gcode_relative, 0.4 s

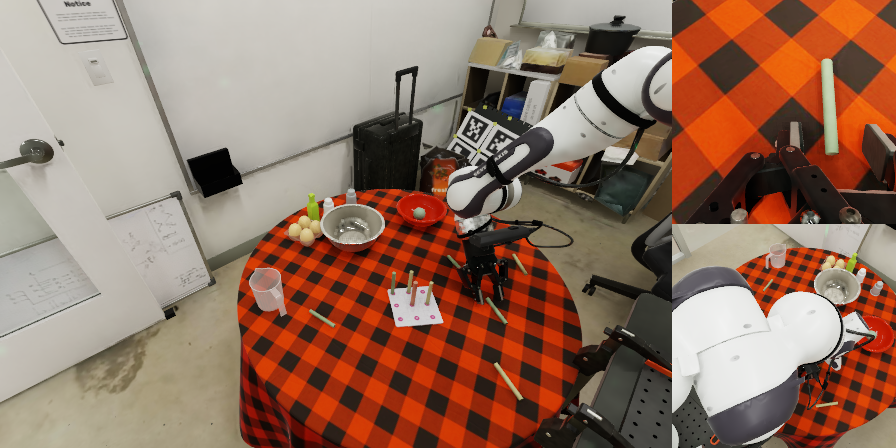R 440 -128 13, -59 36 -72, 51 86 2, 50. Camera 304 512 709, 59 -52 -62, -69 -73 -4

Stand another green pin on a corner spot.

G91 G1 X-0.2 Y0.1 Z-0.3 A0.0 B0.0 C0.0 S50.4
